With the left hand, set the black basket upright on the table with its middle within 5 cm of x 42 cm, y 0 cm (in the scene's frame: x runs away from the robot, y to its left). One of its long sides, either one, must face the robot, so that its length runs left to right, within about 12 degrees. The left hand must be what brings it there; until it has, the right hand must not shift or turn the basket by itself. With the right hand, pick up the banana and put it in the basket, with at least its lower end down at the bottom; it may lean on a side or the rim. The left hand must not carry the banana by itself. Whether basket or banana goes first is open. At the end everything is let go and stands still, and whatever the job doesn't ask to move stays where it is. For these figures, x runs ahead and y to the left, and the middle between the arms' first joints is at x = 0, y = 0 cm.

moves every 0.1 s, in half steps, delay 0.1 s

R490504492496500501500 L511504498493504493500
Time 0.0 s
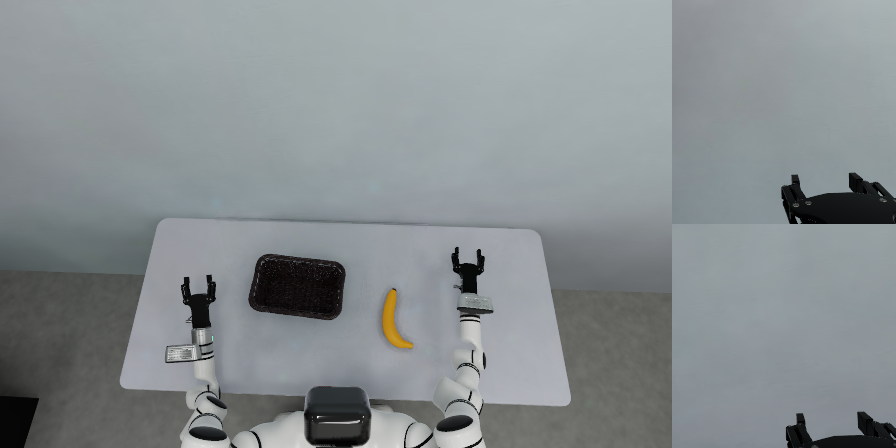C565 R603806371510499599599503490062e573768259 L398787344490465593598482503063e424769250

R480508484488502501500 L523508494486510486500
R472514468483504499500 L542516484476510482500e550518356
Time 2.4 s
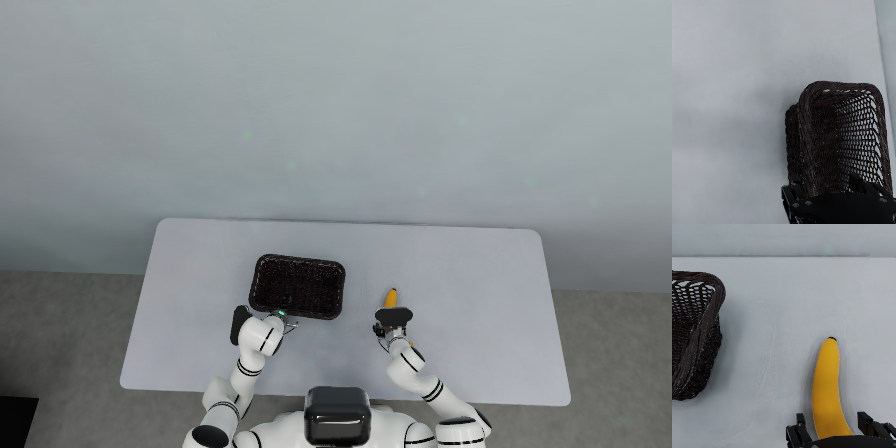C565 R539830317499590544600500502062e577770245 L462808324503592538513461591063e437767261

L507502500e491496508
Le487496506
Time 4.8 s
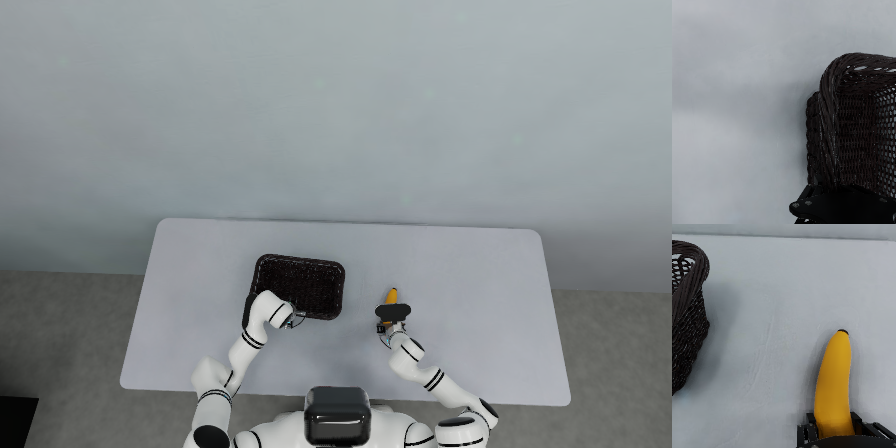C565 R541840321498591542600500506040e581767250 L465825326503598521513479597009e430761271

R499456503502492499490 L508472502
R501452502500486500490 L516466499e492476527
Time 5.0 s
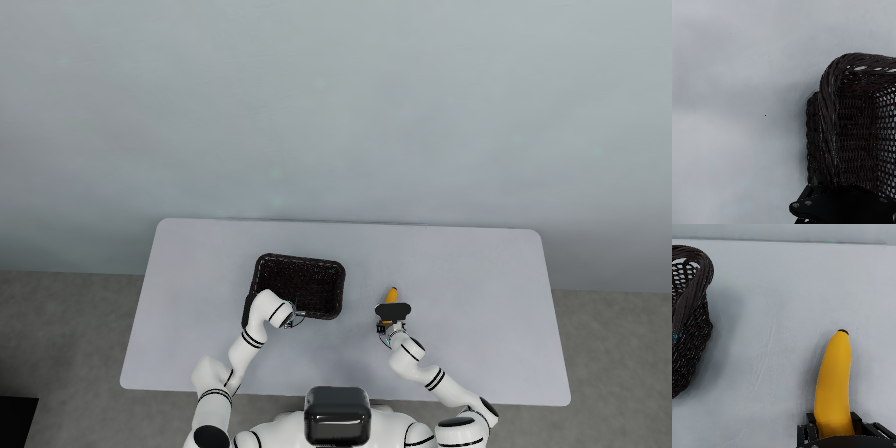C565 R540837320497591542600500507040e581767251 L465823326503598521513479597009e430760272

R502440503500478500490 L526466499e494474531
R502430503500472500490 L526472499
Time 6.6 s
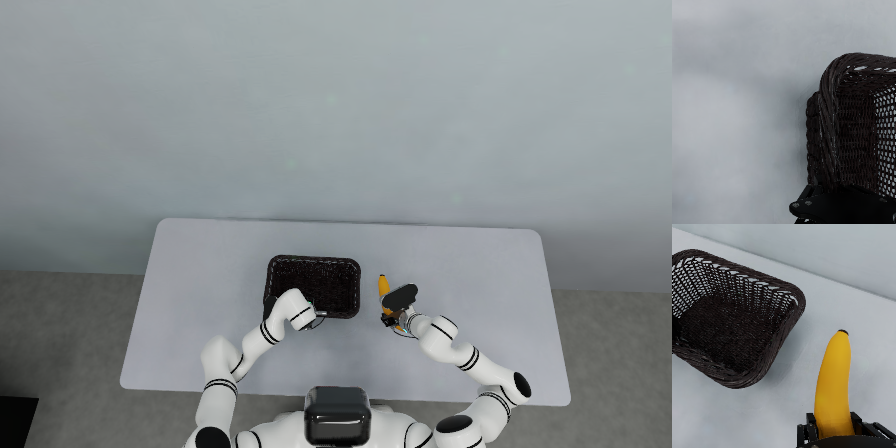C565 R539807323479591535587502549040e596751266 L480816323502598521506479598009e437753281

R460432544500450500490 L557504491500490500492
R447448547498450501490 L553508489500490500492
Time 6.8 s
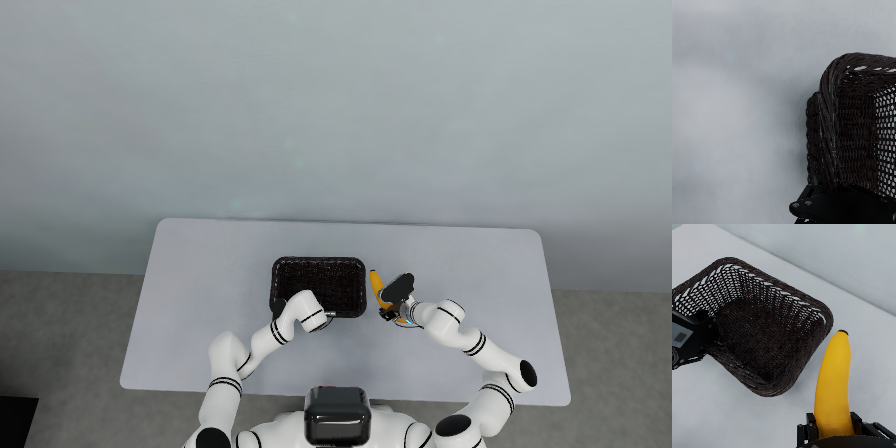C565 R535800326473591530576502565040e597744273 L486816322500598521501479598009e441752282

R431472548498450501490 L540514492500490500492e526482514
R421488548498452501490 L533520492e514478517
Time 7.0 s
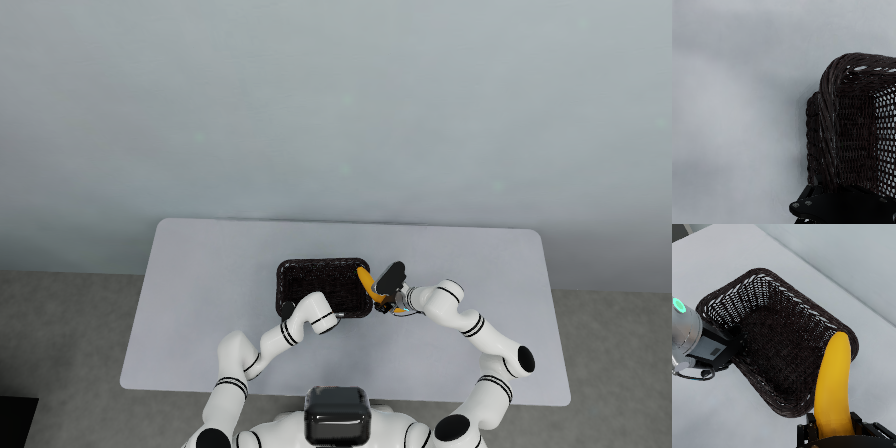C565 R530796331468592523562502579040e594739280 L491817321499598521497479598009e445751282

R411508540497452502490 L517522501
R408518539498452504490 L508524502
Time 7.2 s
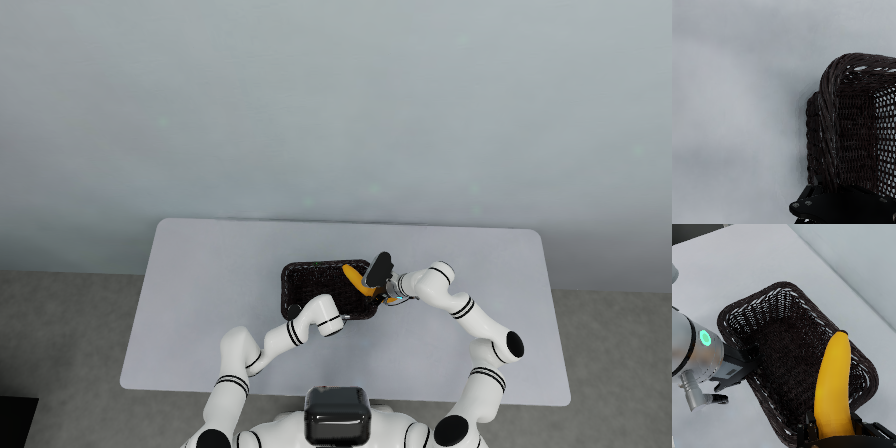C565 R522796335464592516546502589040e587736287 L493819321499598521496479598009e447749283

R421524529497462502490 L503522498
R435526522497472502490 L501520497e493488512
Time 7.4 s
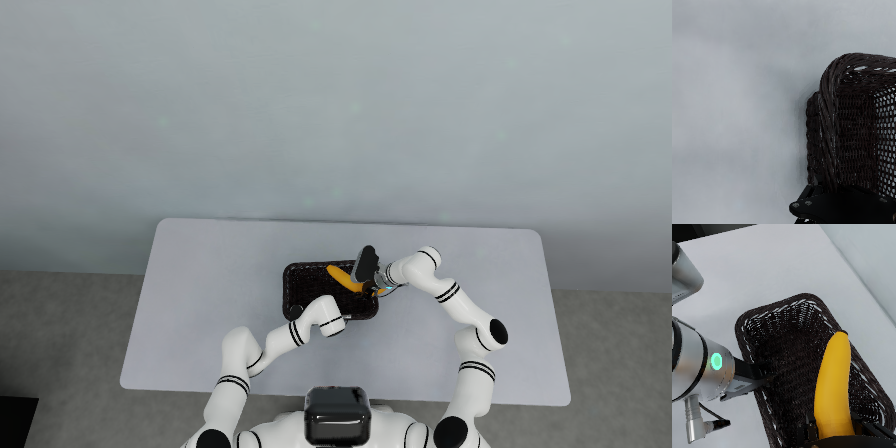C565 R514798339461592509530503595040e579735292 L494822321499598521496478598009e447749283

R451522513498480501490 L499516498e489480517
R465518509498486501490 L496508505
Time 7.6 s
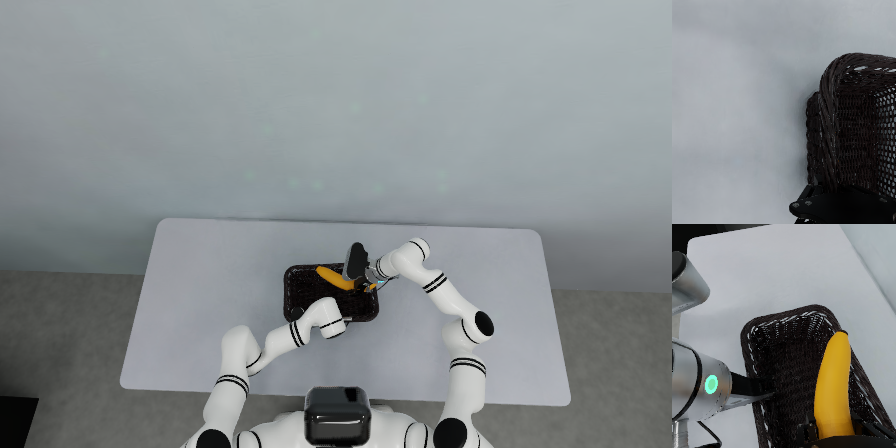C565 R508801341460592505520504598040e573733296 L495824320499598521496479598009e446749284

R481510503498492501490 L498502504
R494504502
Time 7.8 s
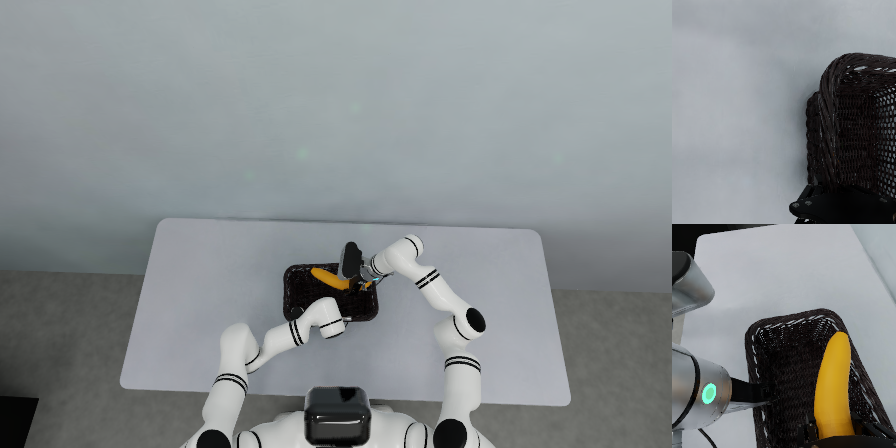C565 R505802342460592502515504599040e569733297 L494824320499598521496479598009e446748285

hold
hold
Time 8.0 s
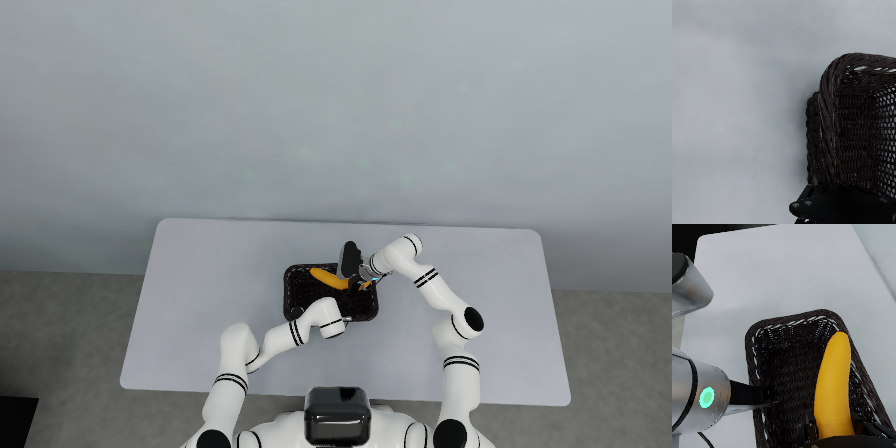C565 R505802342460592502515505599040e568733297 L494824320499598521496479598009e446748285

hold
R492504498 L498500501500498500536
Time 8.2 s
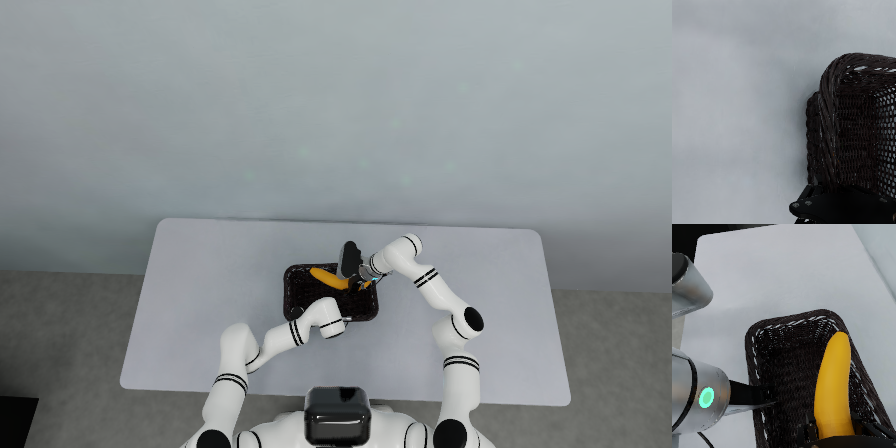C565 R505802342460592502515505599040e568733297 L494824320499598521496479598009e446748285

R485504496 L498500501500498500536
R478508496 L500500500500500500528
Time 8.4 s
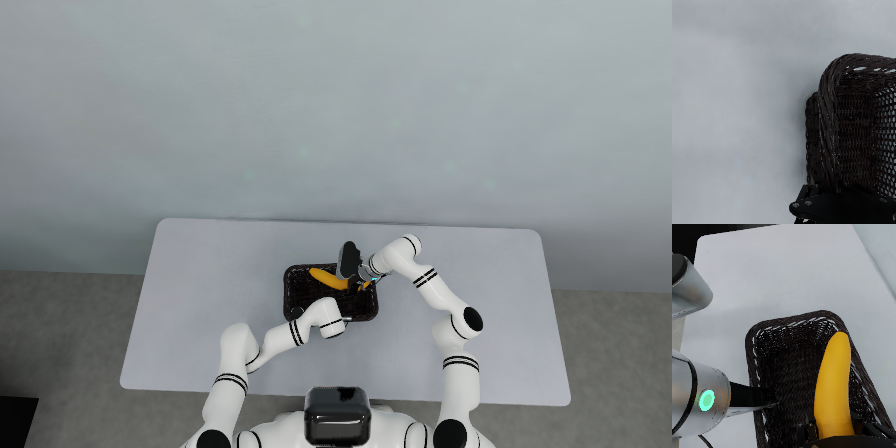C565 R504802341460591502515505599040e567733297 L494824320499598521496479598026e446748285

R475512495 L500502500500500500508e496480515
R472522494 L498480497e491470523
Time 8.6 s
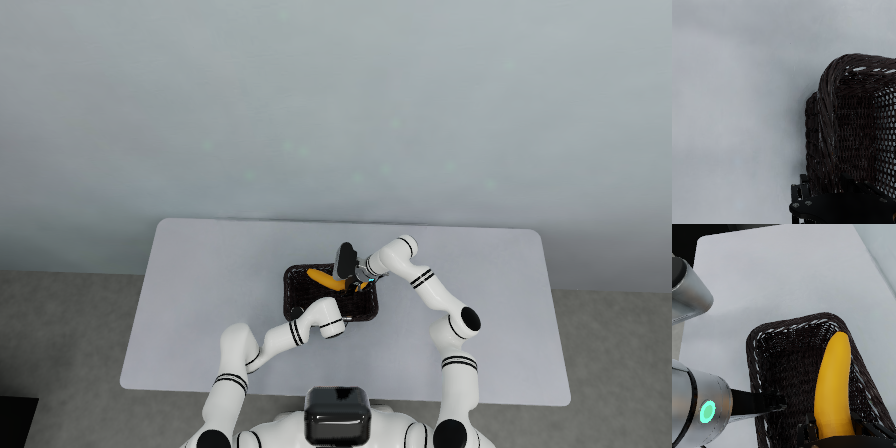C565 R502803341460591502515505599040e566733297 L494825320499598521496479598043e445747286

R472530494 L496454498
R477542494 L489438495503502501500
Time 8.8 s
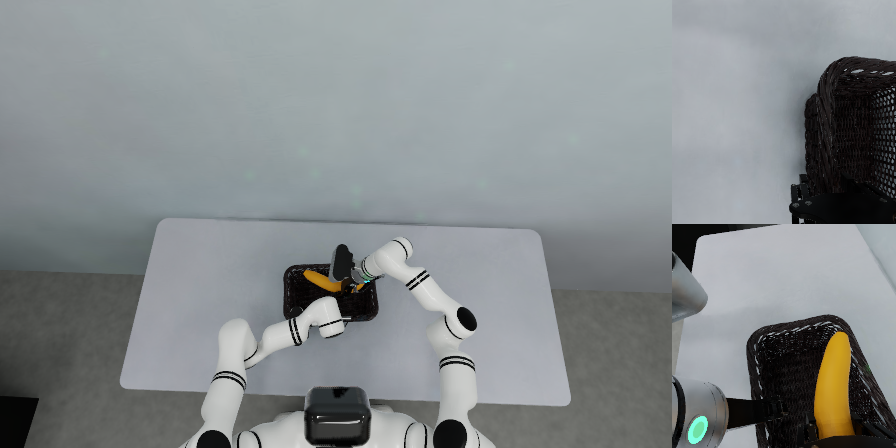C565 R499806341460591502515505599039e564735297 L494822320499598521496479598043e444744288

R482552495 L482430498504502499500
R489564495 L452426511512504497500
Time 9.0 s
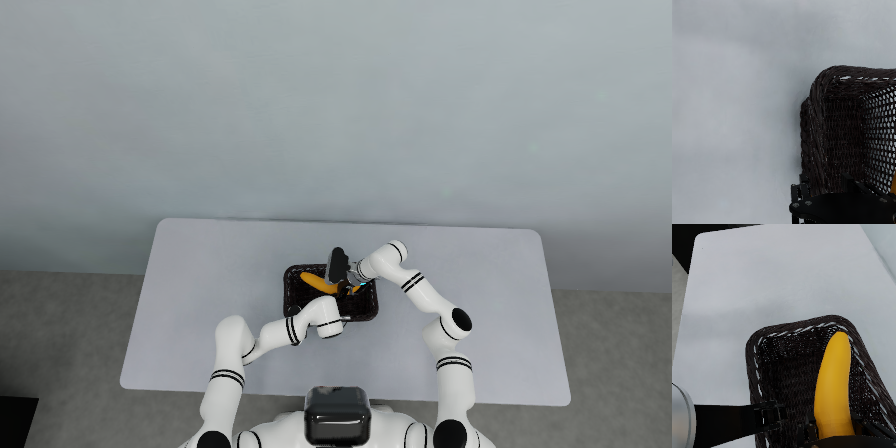C565 R497810340460591502515504599039e562736297 L493815320499597523497477597043e442742289

R492570496 L426426518519506492500
R497568495 L394448525517502493519
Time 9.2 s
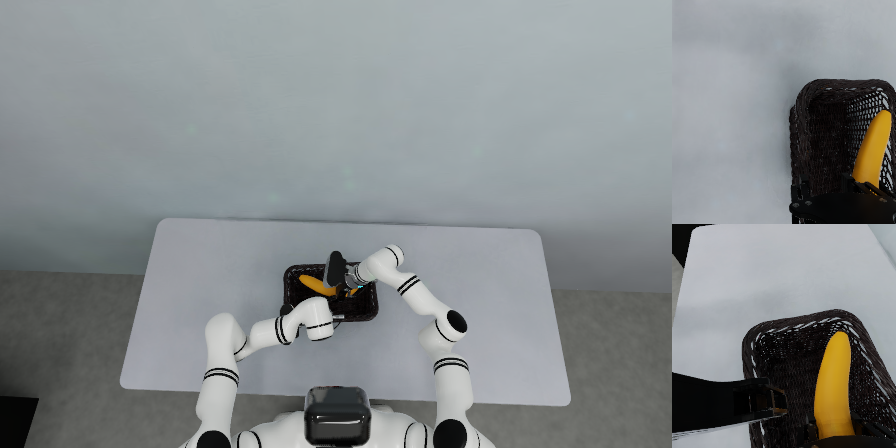C565 R496816340460591502515504599039e560739296 L488806321503596528499472596043e436740290

R498566497 L384464527514500496519
R501558497 L378480526512500497511
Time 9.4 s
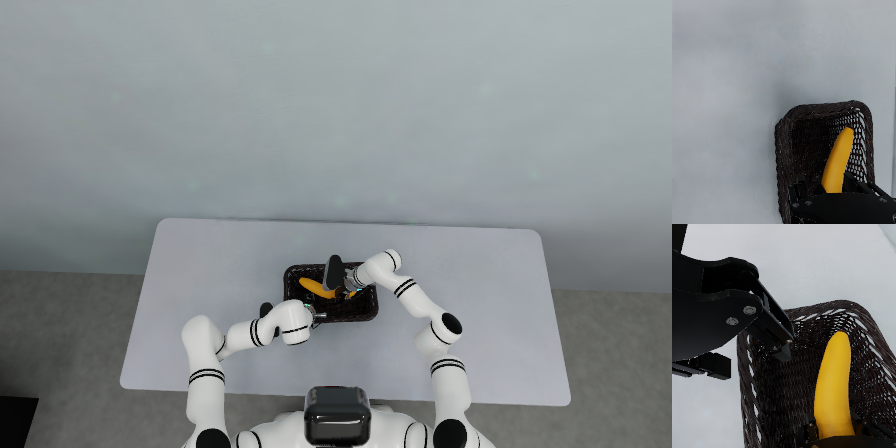C565 R495823340459591502515504599039e558741294 L478801325505594535499465594055e424739288

R499552496 L379488523511502498500
R498540497 L389498517506500498500
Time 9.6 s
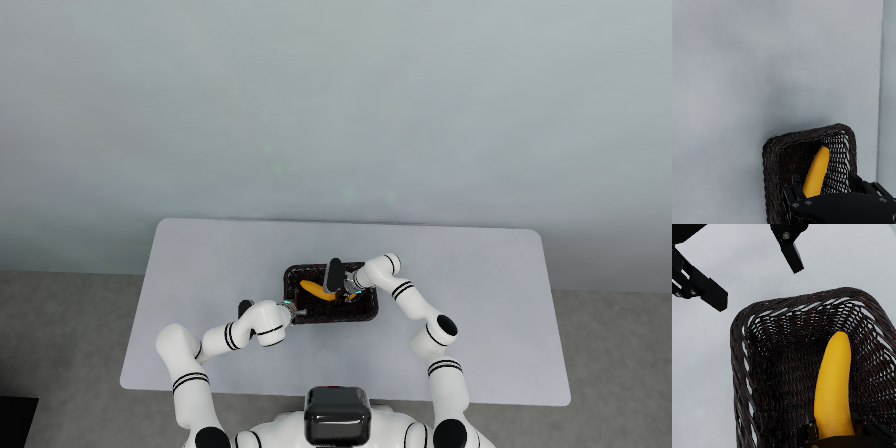C565 R495829340460591502515504599039e556743294 L466798328507592540500460592061e412738284

R498534497 L402502512505498497500
R497526499 L423504508
